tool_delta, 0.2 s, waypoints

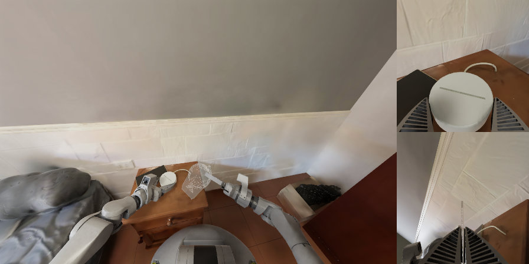R 51 566 419, -83 -6 55, 28 81 52, 3. L -201 652 433, 29 57 77, 93 0 -36, 103. Base. Camera 697, 0 54 84, 100 0 0

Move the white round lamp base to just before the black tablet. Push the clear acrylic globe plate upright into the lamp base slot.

R504495503501498495497 L490498491506500496459 B500500500
